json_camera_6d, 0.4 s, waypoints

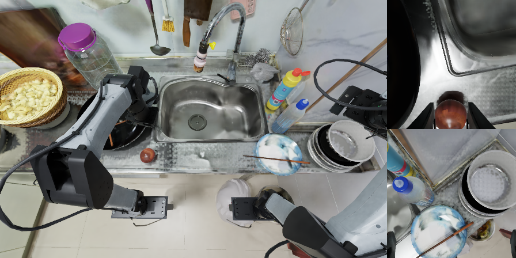R 412 -34 419, 36 -6 93, 79 55 -27, 98. L -175 -21 654, 3 37 93, 98 18 -10, 28. Camera 709, -2 -42 -91
{"right": {"position": [0.412, -0.034, 0.419], "rotation": [0.494, -0.835, -0.242, 0.793, 0.547, -0.268], "gripper": 0.098}, "left": {"position": [-0.175, -0.021, 0.654], "rotation": [0.206, -0.911, 0.358, 0.978, 0.180, -0.104], "gripper": 0.028}}

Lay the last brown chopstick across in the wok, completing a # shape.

{"right": {"position": [0.412, -0.034, 0.419], "rotation": [0.493, -0.836, -0.241, 0.794, 0.545, -0.267], "gripper": 0.098}, "left": {"position": [-0.035, 0.002, 0.623], "rotation": [0.623, -0.765, 0.165, 0.778, 0.583, -0.235], "gripper": 0.028}}
